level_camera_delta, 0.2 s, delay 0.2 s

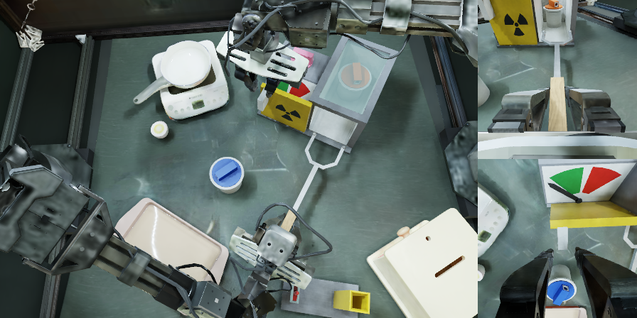R 5 580 364, 4 100 7, 88 0 -47, 22. L 51 684 134, 44 42 79, 87 1 -48, 18. Camera 732, -6 93 36, 100 7 0

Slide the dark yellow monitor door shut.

R500500500500500500499 L484495482499499500486
